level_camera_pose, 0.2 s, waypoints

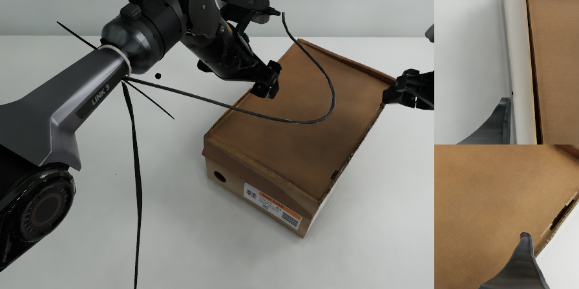R 316 416 418, -23 79 56, 97 26 4, 59. L 62 406 446, 45 82 35, 75 -13 -65, 83. Camera 581, 2 79 61, 100 -2 0
R579604355477579556597526504059 L516602361545582535575487435083

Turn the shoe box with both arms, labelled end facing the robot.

R572604350476583550588540475079 L517610361543587523573481434083
